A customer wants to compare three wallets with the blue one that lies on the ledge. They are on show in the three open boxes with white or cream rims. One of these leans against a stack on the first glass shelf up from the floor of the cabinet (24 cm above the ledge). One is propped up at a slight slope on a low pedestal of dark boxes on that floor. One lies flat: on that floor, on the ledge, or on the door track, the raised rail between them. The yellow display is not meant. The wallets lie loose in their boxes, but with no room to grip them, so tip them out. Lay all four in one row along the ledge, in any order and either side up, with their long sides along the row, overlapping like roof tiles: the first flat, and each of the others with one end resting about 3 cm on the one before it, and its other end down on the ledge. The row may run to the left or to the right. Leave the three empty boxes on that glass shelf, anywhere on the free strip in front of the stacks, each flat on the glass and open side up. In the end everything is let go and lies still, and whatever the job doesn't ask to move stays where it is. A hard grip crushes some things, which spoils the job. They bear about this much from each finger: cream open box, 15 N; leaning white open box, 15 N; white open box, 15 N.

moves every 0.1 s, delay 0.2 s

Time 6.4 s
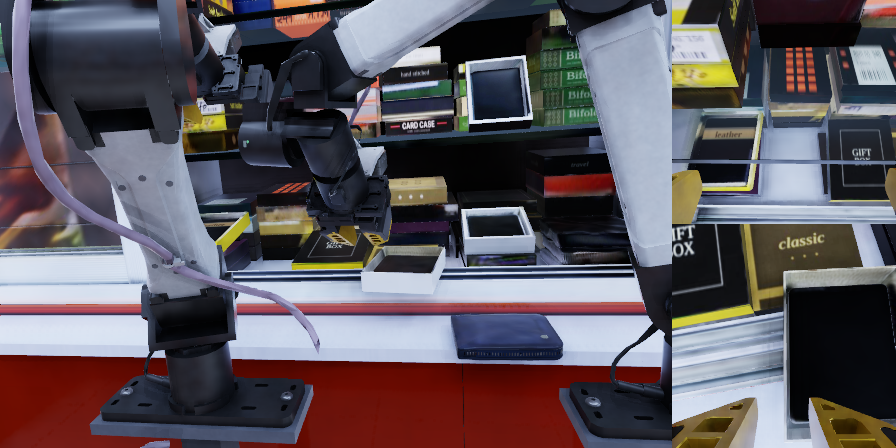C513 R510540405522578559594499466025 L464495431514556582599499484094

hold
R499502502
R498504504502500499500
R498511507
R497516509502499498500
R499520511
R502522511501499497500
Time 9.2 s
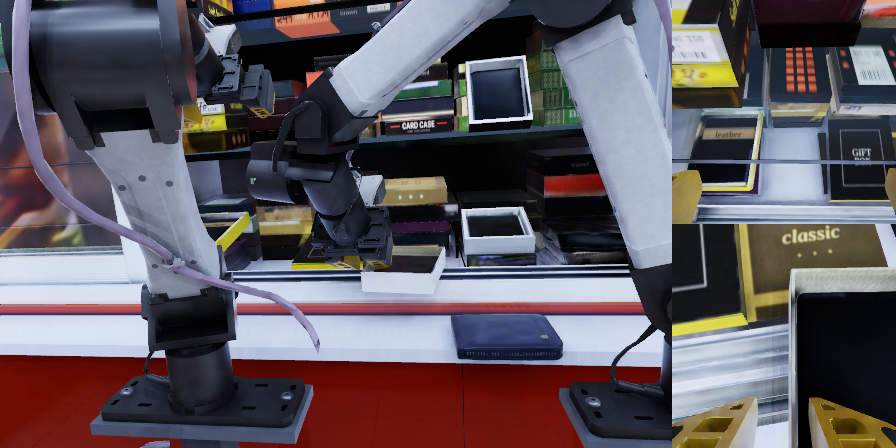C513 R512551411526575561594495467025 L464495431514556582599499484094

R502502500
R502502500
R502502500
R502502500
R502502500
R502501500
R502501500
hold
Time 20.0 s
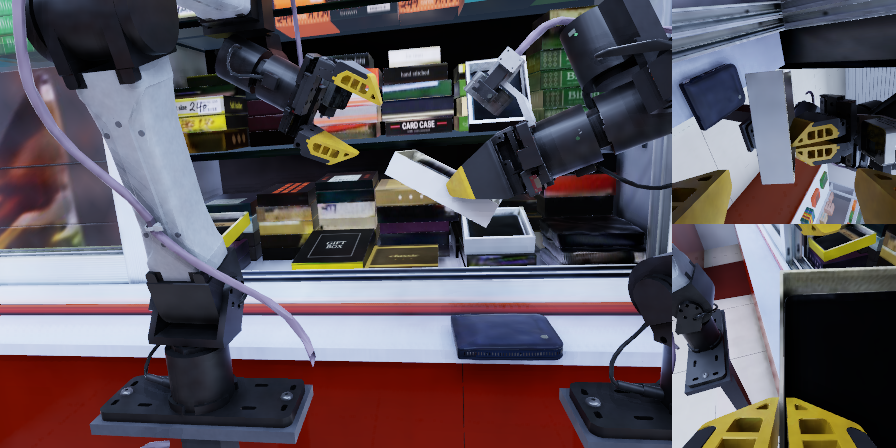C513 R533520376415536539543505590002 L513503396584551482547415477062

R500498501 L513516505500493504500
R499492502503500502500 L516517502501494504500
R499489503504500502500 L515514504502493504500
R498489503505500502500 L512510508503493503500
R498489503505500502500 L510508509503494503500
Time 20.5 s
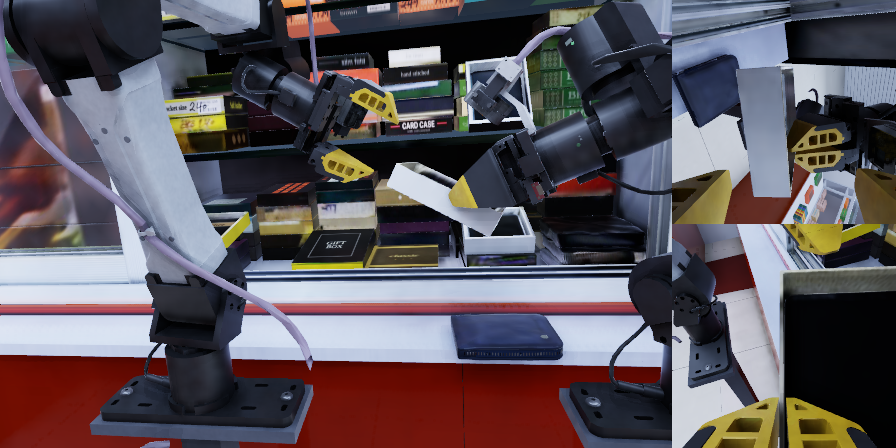C513 R533522375416539537543508590002 L517509394583552479549415482062

R499488503505500502500 L509506509504495502500
R499488503505500502500 L508505507504496502500
R498488503506500502500 L507504506504496501500
R498487503506500503500 L504501507505496501500
R498487503506500503500 L503501507505496501500
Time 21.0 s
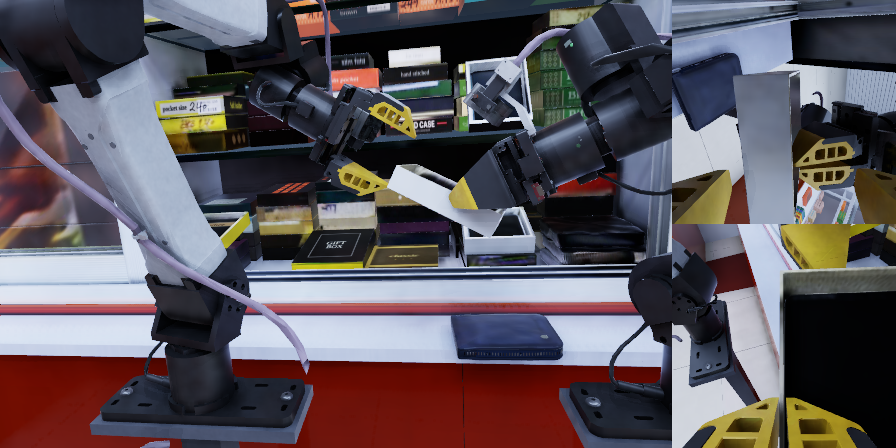C513 R533523375416540537543508590002 L522513392582553479551415485062

R498487503506500503500 L503501505504497501500
R498487503506500503500 L503502504504498501500
R498486503506500503500 L502501505504497501500
R498486503506500503500 L501500506505497501500
R498486503506500503500 L500499507505497501500
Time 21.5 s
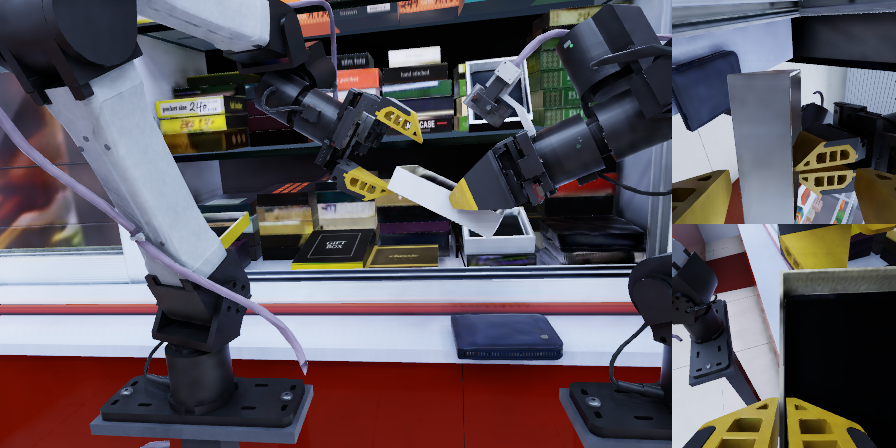C513 R533523375416540537543509590002 L523514391582553478551415486062

R498486503506500503500 L500498507505497501500
R498486503506500503500 L500498508505497501500
R498486503506500503500 L500498508505497501500
R499487503506500502500 L500498508505497501500
R499490502505500502500 L500498508505497501500
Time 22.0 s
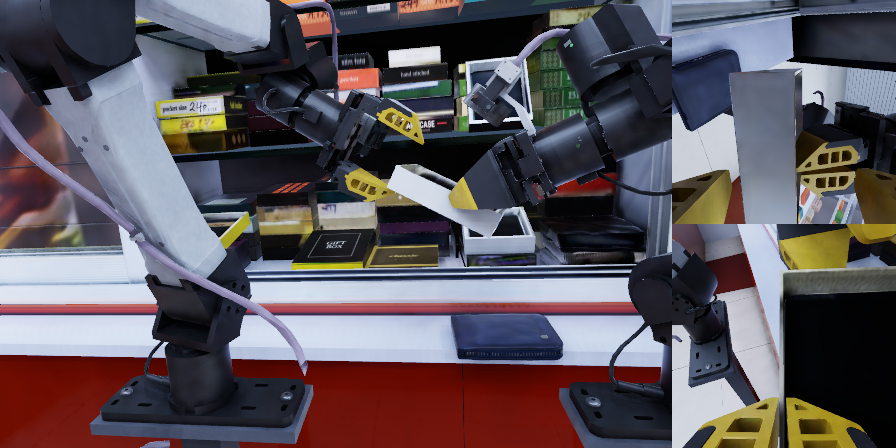C513 R533522375416540537543508590002 L523515391582553478551415486062

R500492501503500501500 L500498508505497501500
R500493501 L500498508505497501500
R500494501 L500498508505497501500
R500495500 L500498506505497501500
R500494500 L500497505504498500500
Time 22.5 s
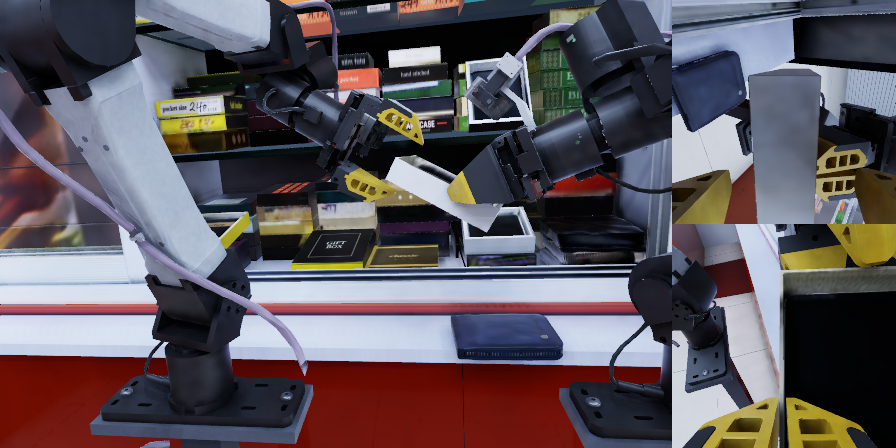C513 R533521376416537538543506590002 L523515392582554480552416486062

R500495500 L500498503
R499494500 L500499502
R499494500
R500494500
R500494501
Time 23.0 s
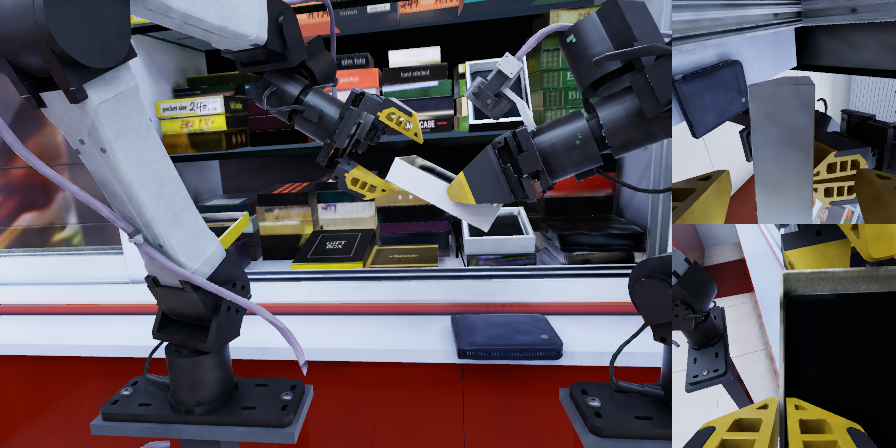C513 R533521376416537538543506590002 L523514393582555483553416484062

R500494501
R500494500
R500495501
R500495501
R500495501
R500494500
R500495500
R500495500 L501500501
R500495500 L501501501
R500495500 L501503500
R500495500 L501505499
R500495500 L501505498
R500495500 L501504498
R500495500 L501503498
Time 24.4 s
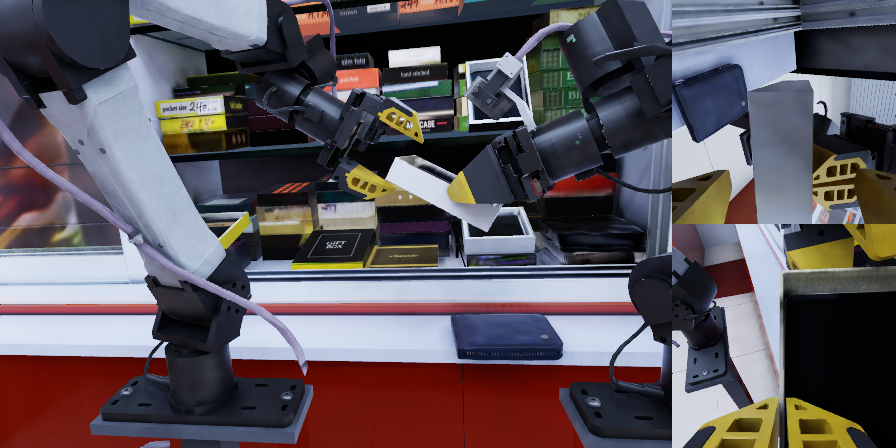C513 R533521376415537538543506590002 L524514393582555484552416484062

R500495500 L501503498
R500497500 L501503498
L500503497
L500503497
L500503497
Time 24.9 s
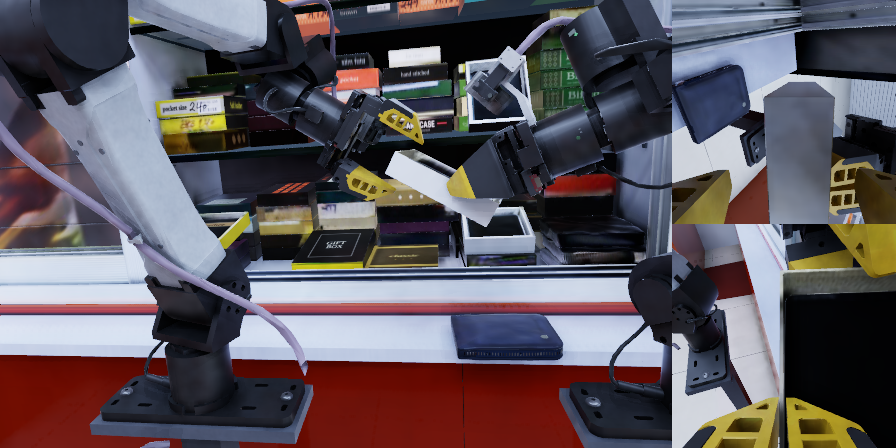C513 R533519376415536539543505590002 L524515393582555484552416484062

L500503497
L500503497
L500503498
L500502498
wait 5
L499499499
L499497500
L499495501
L499496501
L499496501
L499495502
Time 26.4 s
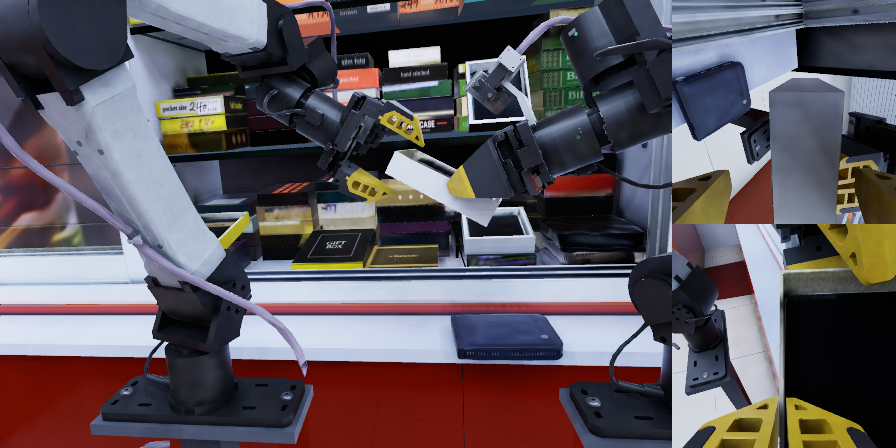C513 R533519376415536539543505590002 L524515393582555483553416484062

L499495502
L499495502
L500495502
L500495502
L500495502
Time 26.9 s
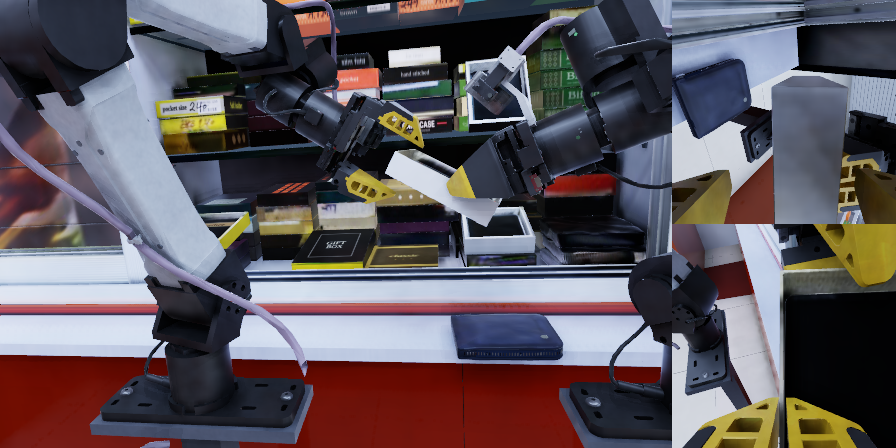C513 R533519376415536539543505590002 L523515392582555483553417485062

L500495502
L500495502
L501495502
L501495503
L501496502
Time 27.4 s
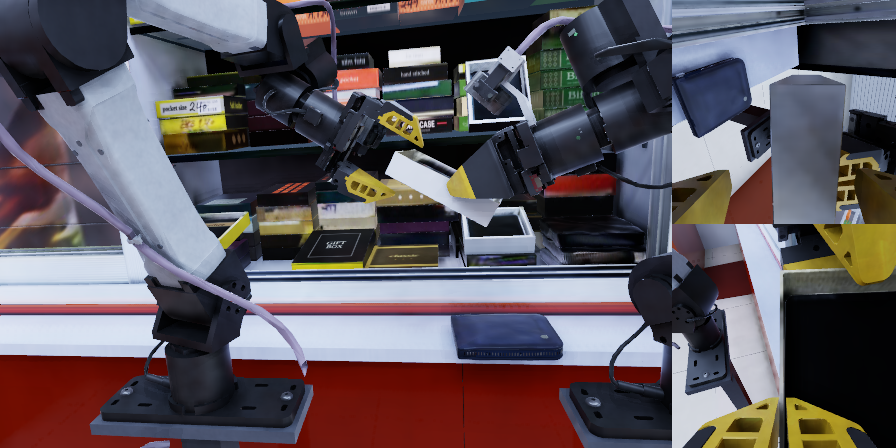C513 R533519376415536539543505590002 L523515392582555482553417484062

L500498502
L500498502
L500498502
L500498502
L500498502
L501498502
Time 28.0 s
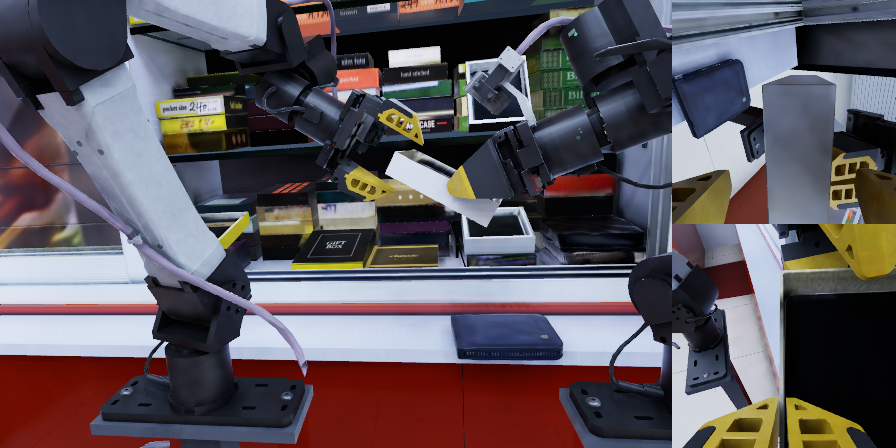C513 R533519376415536538543505590002 L523515392582555483553417484062

L501498502
L500498502
L501498502
L501498502
L501498502
L500498502
L500498502500500500463
L501498502500500500463
L500499502500500500480
L500500502
L500499502
L500499502
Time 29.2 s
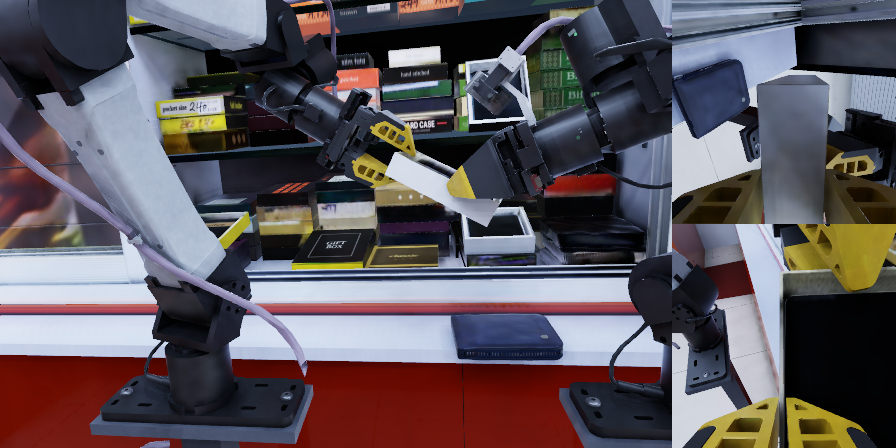C513 R533519376415536539543505590002 L523514392582555482553417484027

L500500502
L500500502
L500500502
L500500502
L500500502
L500500502
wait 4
R500500500500500500526
R500500500500500500526
R500501500500500500515
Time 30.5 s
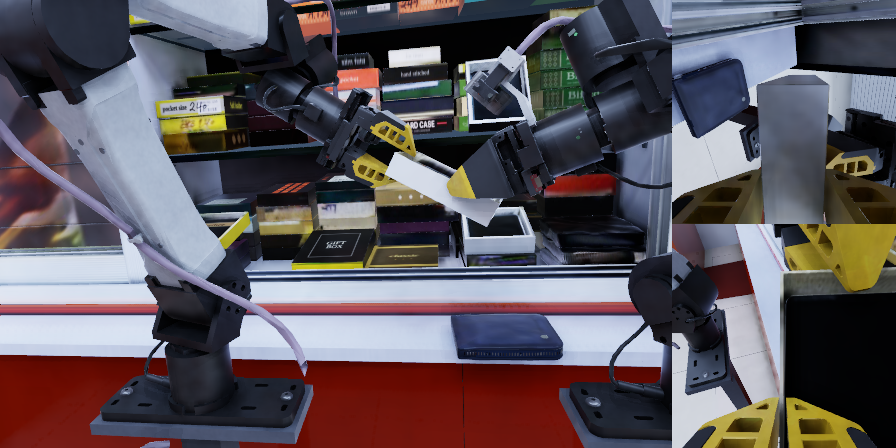C513 R533519376415536539543505590008 L523514392582555482553417484027

L501498499
L501498499
L501498499
R502502493498497500500 L501498499
R503503486496494499500 L501498499
R510497483496495499500 L501499499
R515491482496496499500
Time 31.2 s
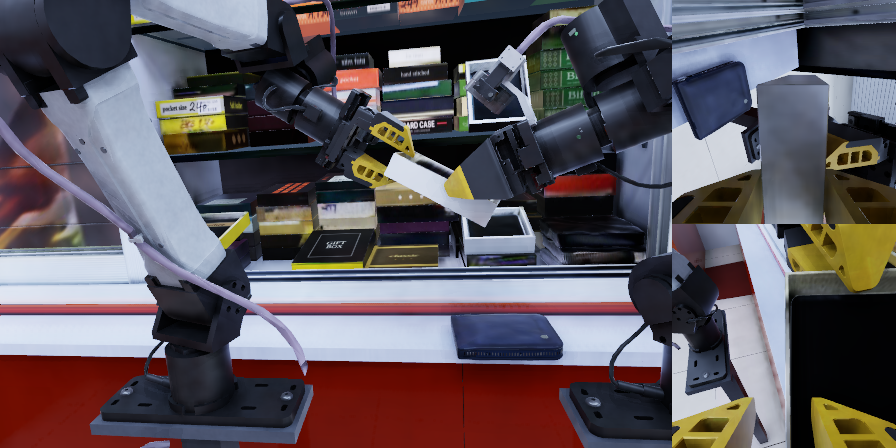C513 R533519375415536538543505590028 L523514393582555483553417484027

R521484492497504499500 L498504499500499503500
R523482499497510498500 L495507499501498507500
R521485504495514498500 L489513497503495513500
R520488508493517497500 L483516495505493519500
R520491511492520497500 L478518491506492523500
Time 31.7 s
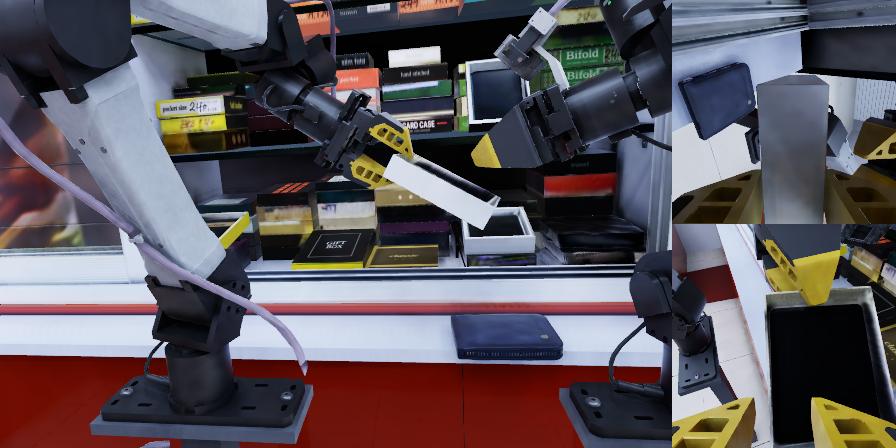C513 R542509377421536550554501584028 L522516394579559485557420484027

R523493516491523497500 L473518489507490525500
R527496520491526498500 L470518491508489526500
R529498522491528498500 L467519493509488527500
R531499523491529498500 L465519496510487527500
R533498522492529498500 L464519499510486527500
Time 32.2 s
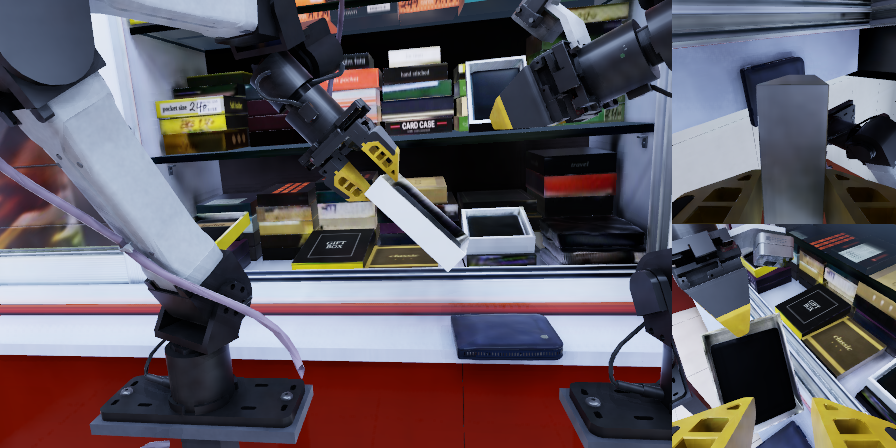C513 R548503381434538565570501571028 L516521390563578496576438480027

R534497523493529498500 L467518504511486524500
R535497522494529498500 L470518507511487522500
R536497522494529498500 L480520509510488519500
R537496521495529499500 L487524509508490517500
R537495520496529499500 L494529508506492516500
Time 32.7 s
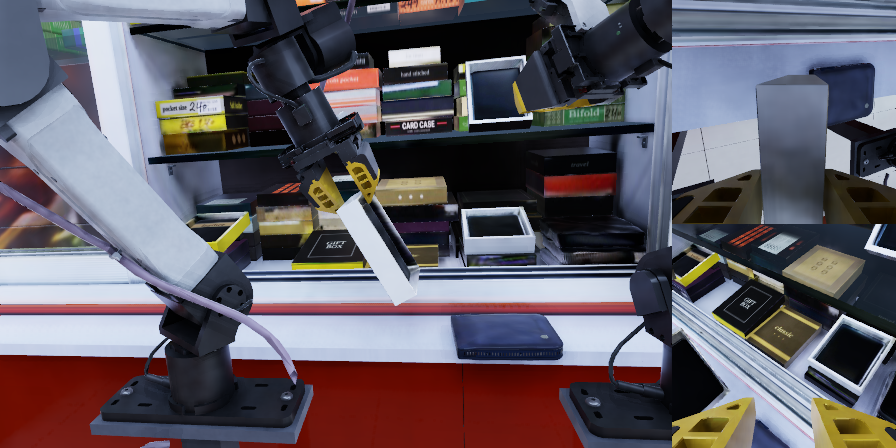C513 R561499389462544581591502542028 L507525388538591513591464481027

R538494520497529498500 L499532509505493514500
R537493519498528498500 L502529507504495512500
R534493517499526498500 L501524505503496509500
R528494513500522499500 L500518505503496507500
R525495510500519499500 L498513504503496505500
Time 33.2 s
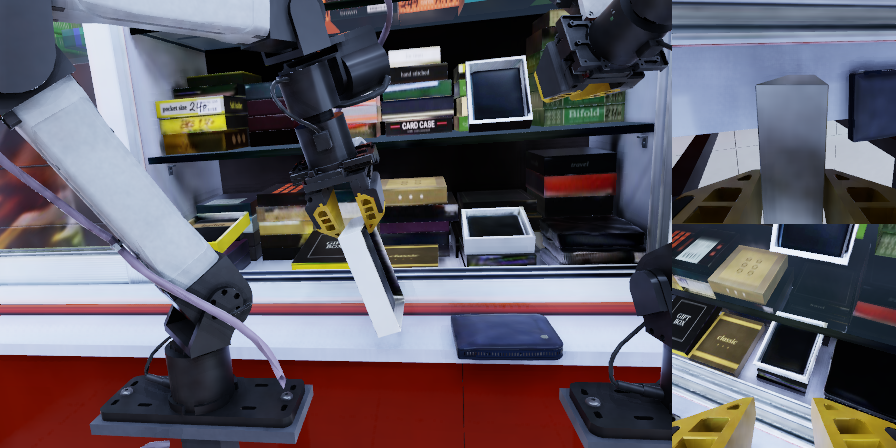C513 R572497396488549587599501513028 L508534388523596515596480481027

R521495509500516500500 L496510504503496504500
R519495508500514500500 L495509503502496503500
R516496507501513500500 L494509503502496503500
R515496506501512499500 L494509502502497503500
R514496506501511499500 L494508502502497503500
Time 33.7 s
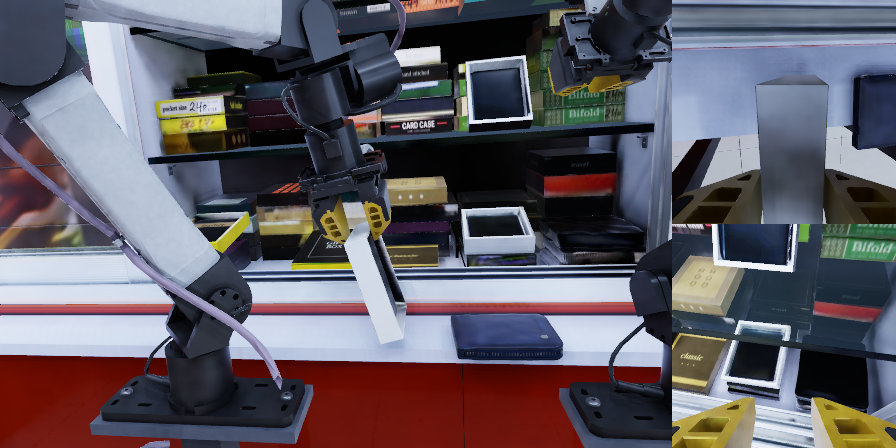C513 R578495399502550587600500498028 L509535389522596516597481482027

R512495507500510500500 L494508502502497503500
R511496508500509500500 L494508502502497503500
R508497505500507500500 L494508502502497503500
R506498503501506500500 L494508502502497503500
R505498501501505500500 L494508502502497503500
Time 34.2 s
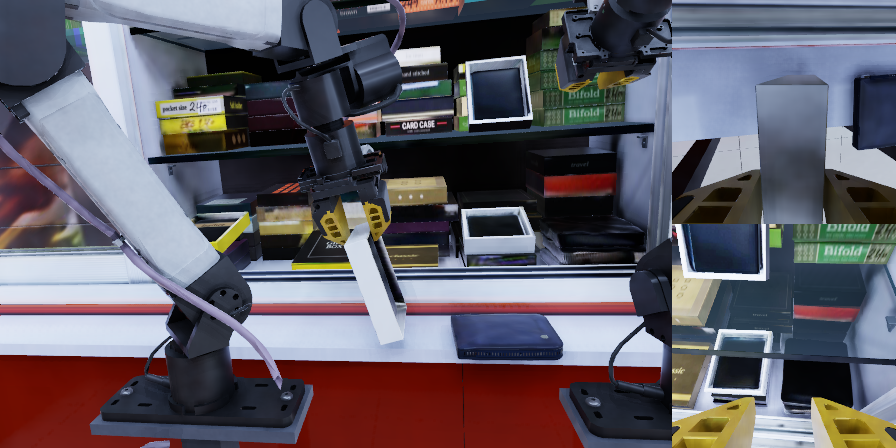C513 R581495401510550586599499489028 L509535389522596516597481482027

R504497501501504500500 L495506502502497503500
R503498501501503500500 L497502502
R503498501
R503499501
R503499501
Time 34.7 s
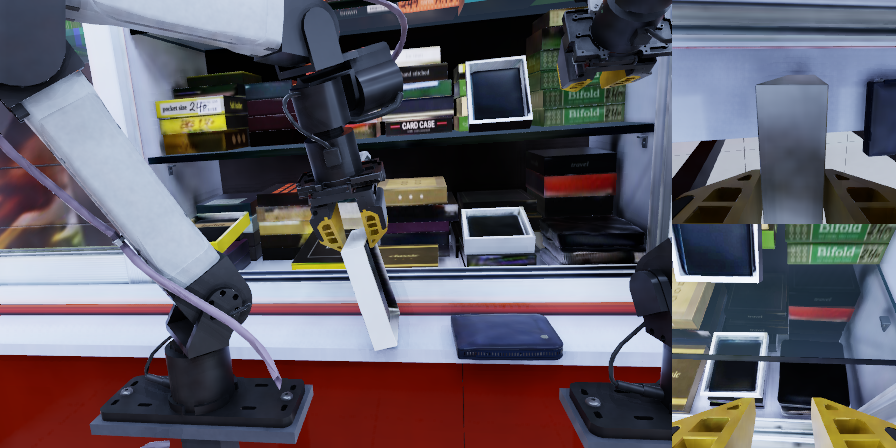C513 R582494402512550586599499487028 L507537390518597518597485484027

R503499501
R503499501
R502499501
R502499501
R502499501
R502499501
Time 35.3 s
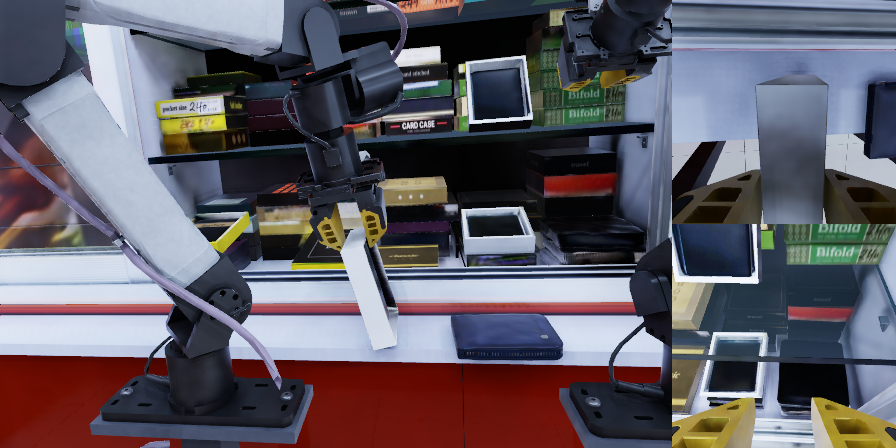C513 R582494402513550586599499486028 L507537390518597519598485484027

hold
hold
hold
L499500501501499504500
L499500502503498508500
L504500500504498515500
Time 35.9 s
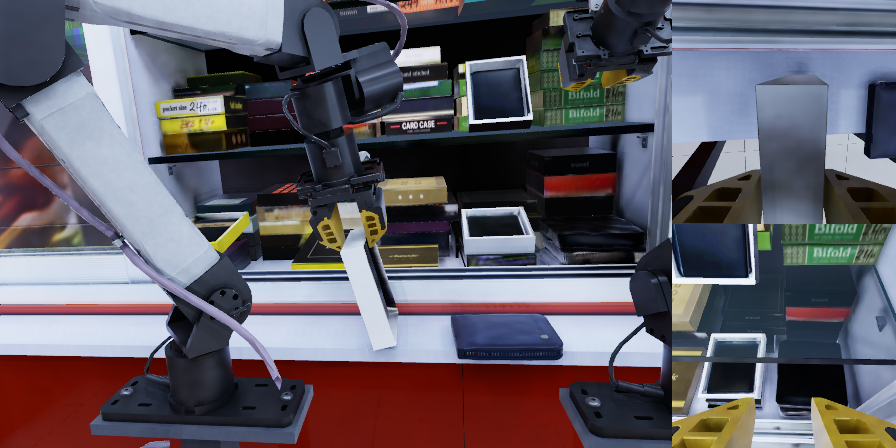C513 R583494402513550585599499485028 L507537390518597519598485484027

L509498500505499520500
L515494500505499523500
L516493500506498524500
L514494499506497526500
L512495498506497528500
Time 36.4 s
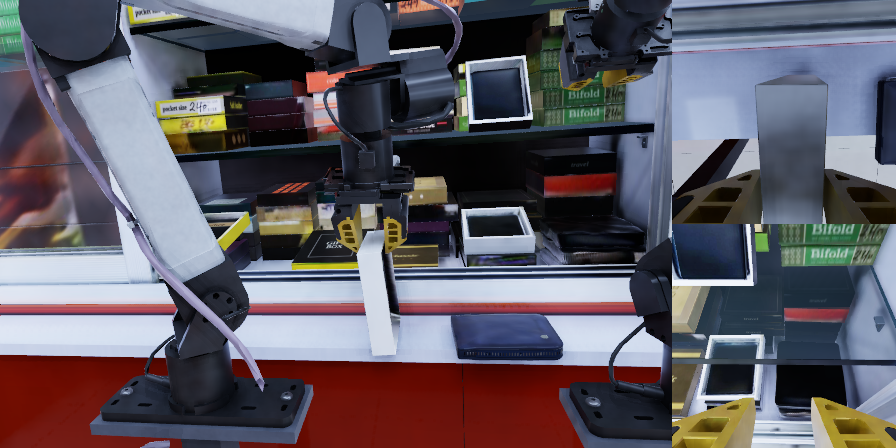C513 R583494402514550586599499484028 L515538388498597524598507480027

L510497499506497528500
L509498499506497528500
L506499499505498524500
L506501499504498520500
L498500501502499514500
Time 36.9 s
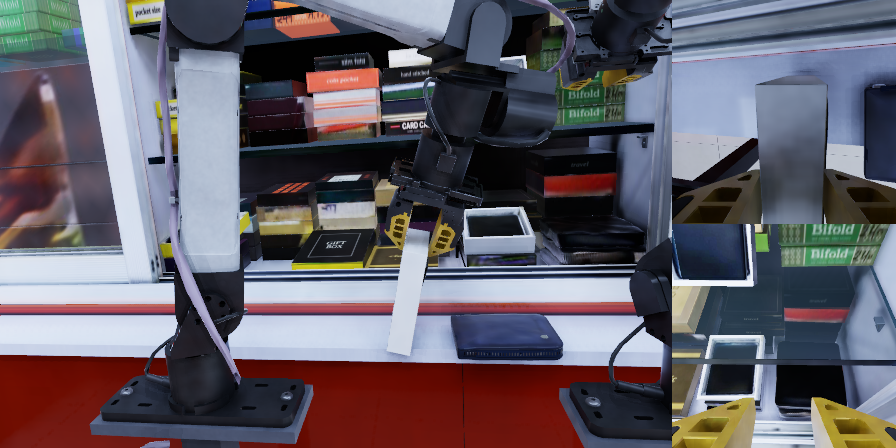C513 R583494402514550586599499484028 L525539387474592529593532481027

L493500502501499510500
L484497502500499506500
L477495503499499505500
L467487503498500501500
L461479502496500496500
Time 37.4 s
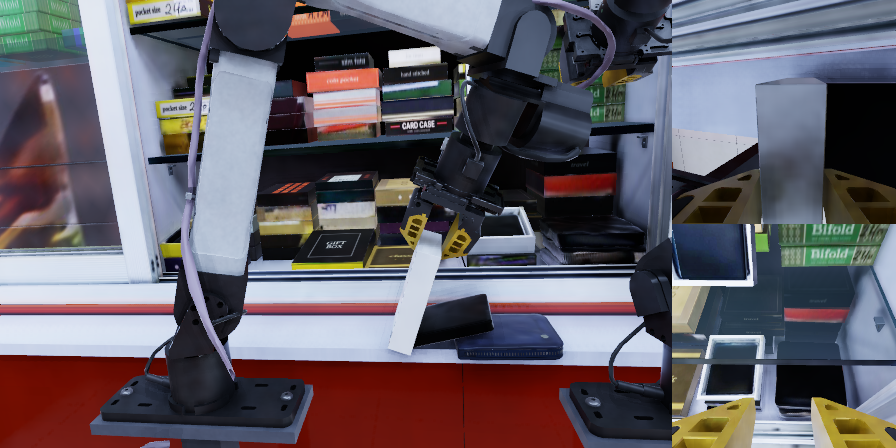C513 R583494402514550586599499484028 L527539387467589531590540482027

L460468503495500490500
L462464502494501486500
L465469501494501487500
L469476500495501490500
L479488498495502497500
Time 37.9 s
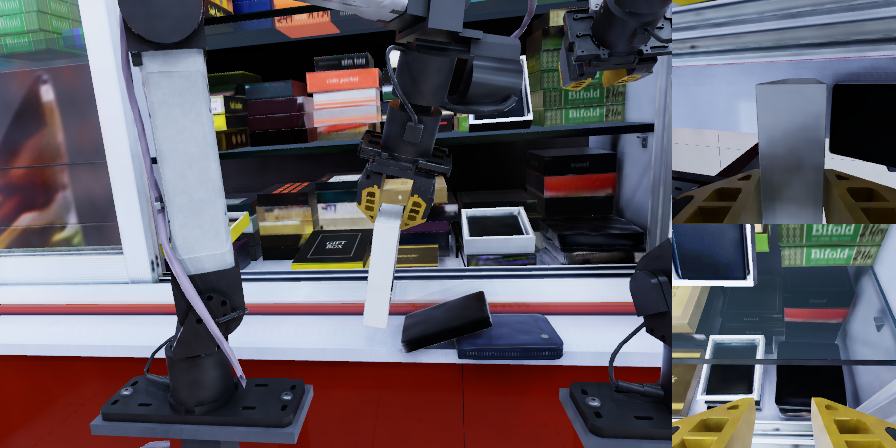C513 R583494402514550586599499484028 L515529389481593531596525484027

L487498496495502502500
L491504495494502505500
L491505495495502506500
L492504496495501506500
L491504496495501505500
